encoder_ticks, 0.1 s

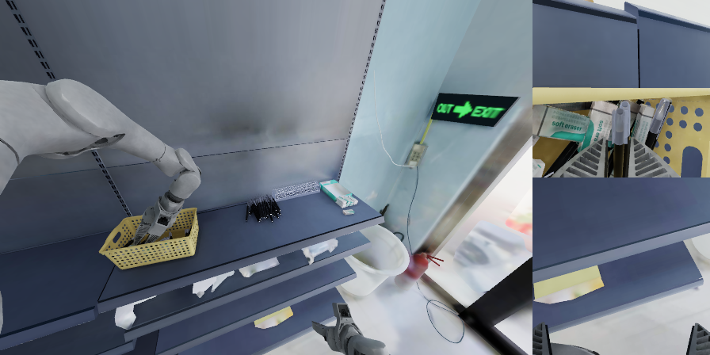R joints -86 0 -1 -113 0 -47 -1, 331 -227 -267, 49 -1 -87, 1 -100 1, 119. L joints -64 25 164 -74 -2 -40 -68, 462 505 71, -22 65 -73, -20 70 68, 17. Base. Camera 58 27 593, 86 0 -50, 0 -100 0
1066,2047,2040,764,2043,1513,2040,119,1324,2329,3918,1202,2030,1595,1274,17,0,0,2048

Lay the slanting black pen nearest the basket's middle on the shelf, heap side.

1066,2047,2040,764,2043,1513,2040,119,1327,2331,3919,1203,2033,1595,1277,18,0,0,2048
